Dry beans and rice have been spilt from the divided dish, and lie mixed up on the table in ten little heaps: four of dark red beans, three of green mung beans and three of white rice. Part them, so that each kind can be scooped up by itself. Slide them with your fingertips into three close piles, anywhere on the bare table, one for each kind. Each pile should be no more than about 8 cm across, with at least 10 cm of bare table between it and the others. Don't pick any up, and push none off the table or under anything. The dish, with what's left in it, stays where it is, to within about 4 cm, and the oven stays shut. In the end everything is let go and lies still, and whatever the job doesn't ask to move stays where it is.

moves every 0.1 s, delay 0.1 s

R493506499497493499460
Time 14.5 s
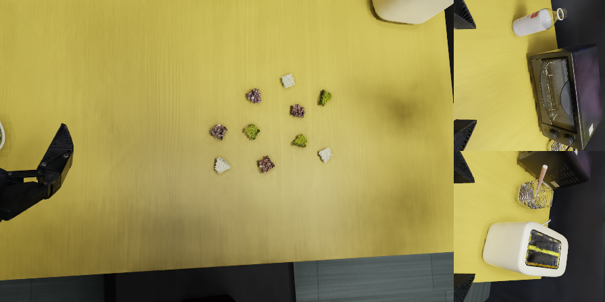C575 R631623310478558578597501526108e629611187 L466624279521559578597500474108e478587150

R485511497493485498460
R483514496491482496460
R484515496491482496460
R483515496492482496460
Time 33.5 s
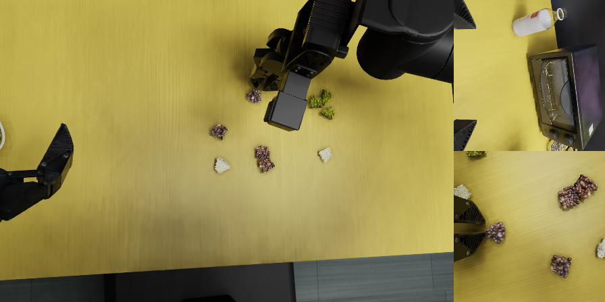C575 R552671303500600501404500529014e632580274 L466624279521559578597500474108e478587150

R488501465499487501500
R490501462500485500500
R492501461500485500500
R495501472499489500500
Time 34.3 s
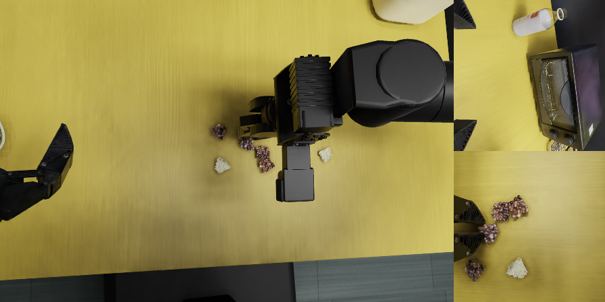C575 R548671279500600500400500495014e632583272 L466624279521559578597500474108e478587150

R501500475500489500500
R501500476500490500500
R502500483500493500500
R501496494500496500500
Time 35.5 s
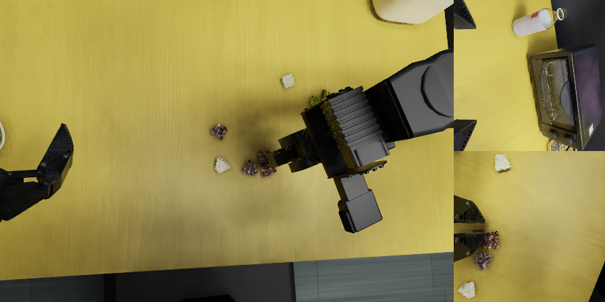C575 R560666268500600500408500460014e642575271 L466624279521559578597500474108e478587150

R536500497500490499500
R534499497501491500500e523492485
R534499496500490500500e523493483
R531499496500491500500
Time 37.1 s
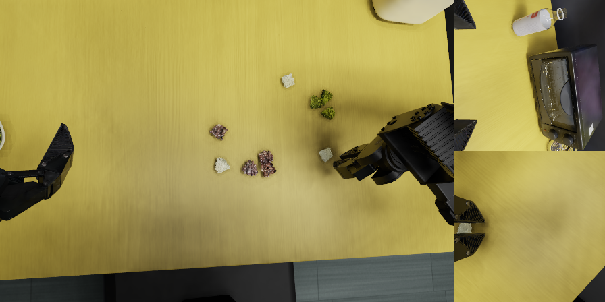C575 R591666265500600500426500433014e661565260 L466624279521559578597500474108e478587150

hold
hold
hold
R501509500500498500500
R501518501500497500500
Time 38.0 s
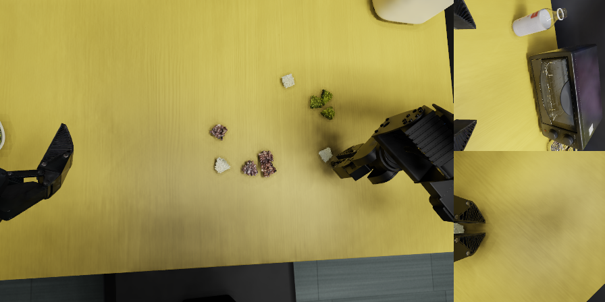C575 R591671266500600500428500431014e658567261 L466624279521559578597500474108e478587150

R480500521
R477500527501499500500
R475499530
R474499530501499500500
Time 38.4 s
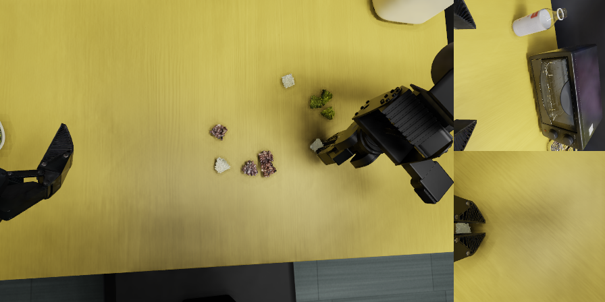C575 R584672273500600499428500430014e651569267 L466624279521559578597500474108e478587150

R482499520
R482499520
R479499524500499500500
R481498520
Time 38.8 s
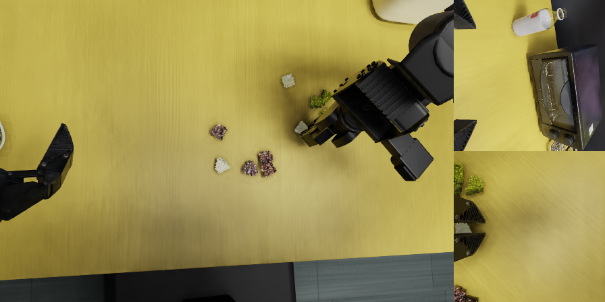C575 R575672283501600500429500429014e641570274 L466624279521559578597500474108e478587150

R481499520e481504509
R478500523e475505511
R481499518
R481499518
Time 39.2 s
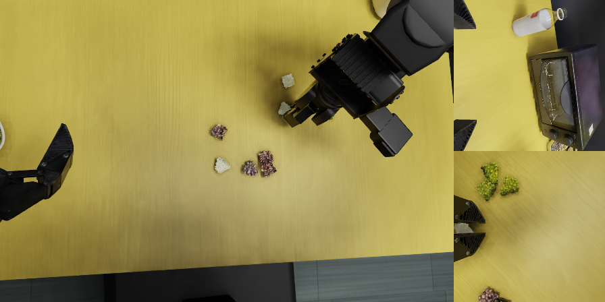C575 R567672290500600500430500429014e632570279 L466624279521559578597500474108e478587150

R478500524
R481498519
R482498520501499501500
R479500524
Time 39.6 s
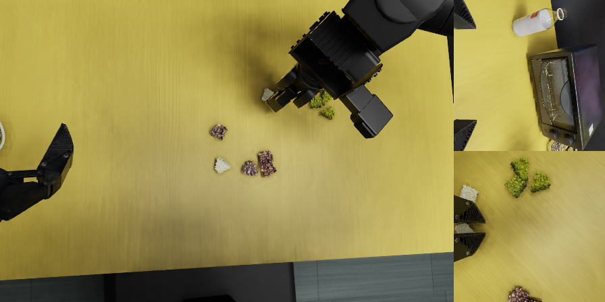C575 R561672297500600500430500428014e623570282 L466624279521559578597500474108e478587150

R482498518
R486498514
R486499515
R485499514
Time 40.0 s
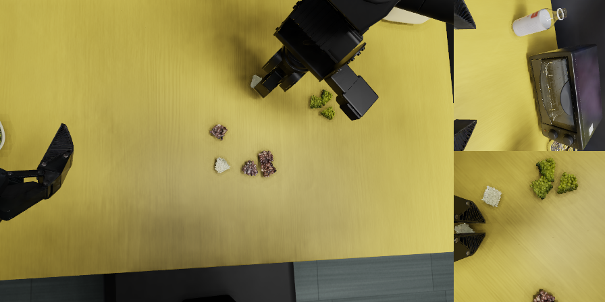C575 R555672303500600500430500428014e616569283 L466624279521559578597500474108e478587150

R490499510
R497495504
R501490500
R506486498500495500500
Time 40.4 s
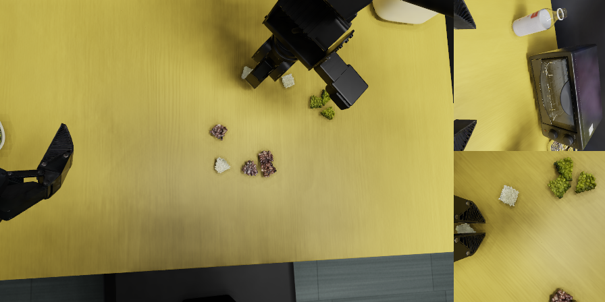C575 R552670305500600500431500428014e612568285 L466624279521559578597500474108e478587150

R509484499500490500500
R520489499500489500500
R529495497500490500500
R533499497500491500500
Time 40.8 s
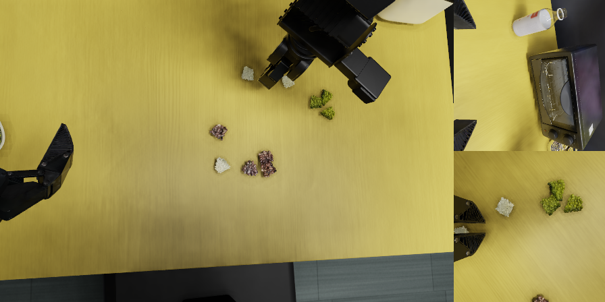C575 R558666304500600500440500420014e616565285 L466624279521559578597500474108e478587150

R519498497500494501500
R515498498501496501500
R514498498501496501500
R516499498500496500500e512489499
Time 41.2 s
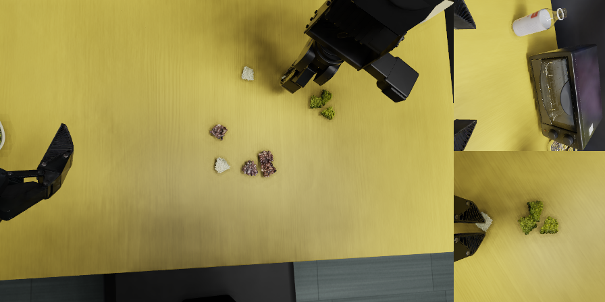C575 R568666303500600500448500414014e625563284 L466624279521559578597500474108e478587150

R512499498500496500500e508488501
R511499500501497499500
R509500500500498500500
R507500499500498500500
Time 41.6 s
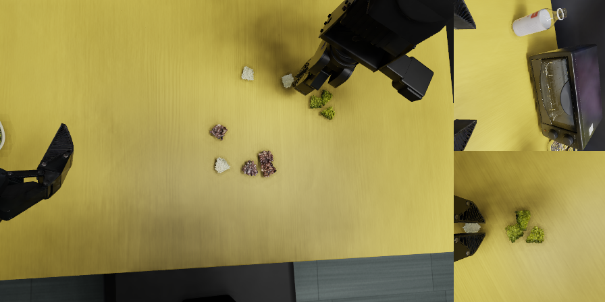C575 R572666303500600500452500412014e628560283 L466624279521559578597500474108e478587150

R508500499500498500500
R507500499500498500500
R508500499500498500500e504490500
R504499499e502491501
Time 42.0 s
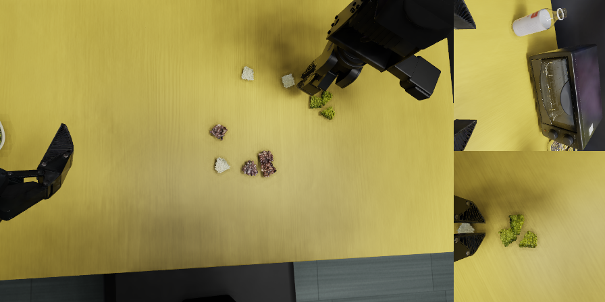C575 R574666302500600500454500411014e630560283 L466624279521559578597500474108e478587150

R503499501
hold
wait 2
R500509500
R501517501
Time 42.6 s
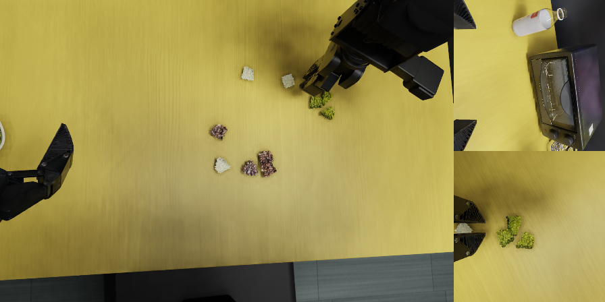C575 R575667303500600501455500411014e630558283 L466624279521559578597500474108e478587150

R499516500
R497511500
R488505505
R481502509500499500500
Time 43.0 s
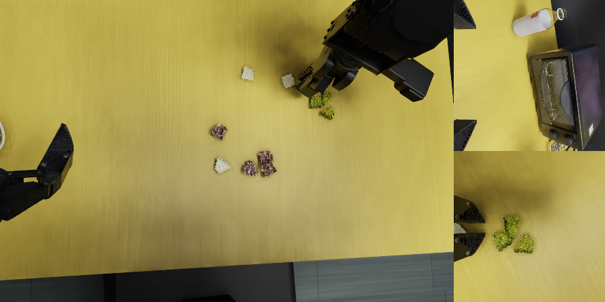C575 R574671304500600500455500411014e627560284 L466624279521559578597500474108e478587150

R471500514500496500500
R467500517500494500500
R477499513501496500500
R479499511501498500500
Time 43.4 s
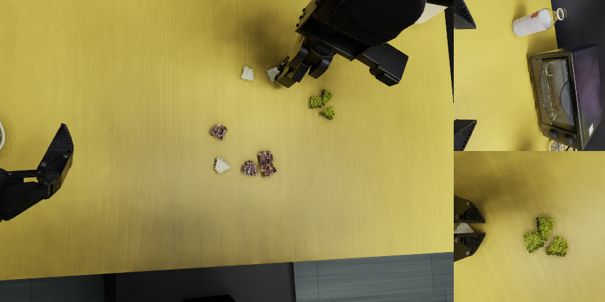C575 R564672308500600500460500408014e617561286 L466624279521559578597500474108e478587150

R475500513500498500500
R474500512
R482500509
R494496504
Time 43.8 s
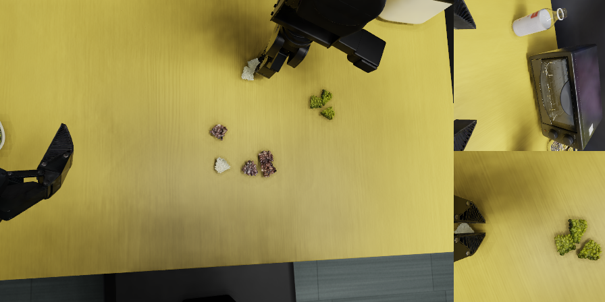C575 R555672312500600500462500407014e608560287 L466624279521559578597500474108e478587150

R500491500
R499486497500505500500
R493483495500510500500
R481489487500510501500
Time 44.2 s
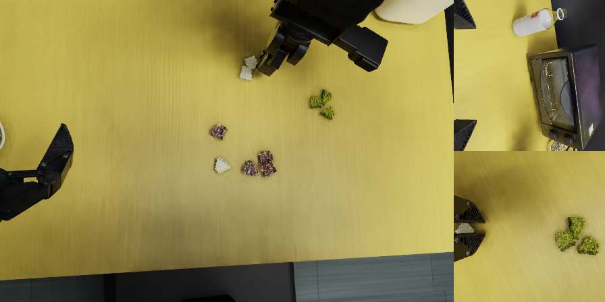C575 R554667311501600500456501410014e607560287 L466624279521559578597500474108e478587150

R474497479500508501500
R471501473499507501500
R479500483499505501500
R481500484500505501500
